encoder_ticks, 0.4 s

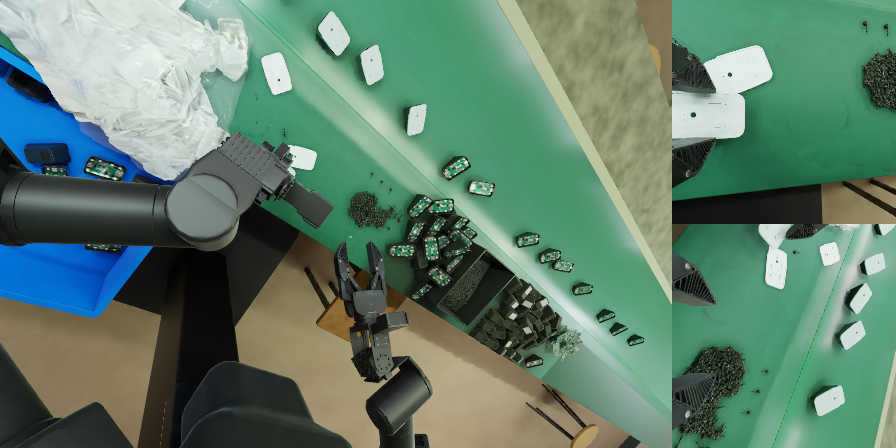R joints 38 -49 13 -153 -41 44 -25, 274 -120 103, 63 37 -68, 50 -86 0, 63. L joints -18 50 -49 -131 -18 57 -67, 302 119 46, -1 -37 -93, -100 1 0, 43. Camera 350 312 714, -9 -50 -86, 60 -72 35
2478,1491,2192,312,1586,2545,1761,63,1840,2620,1486,557,1840,2692,1286,43

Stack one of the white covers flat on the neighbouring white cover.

2478,1491,2192,312,1586,2545,1761,63,1828,2478,1486,590,1796,2919,1339,0
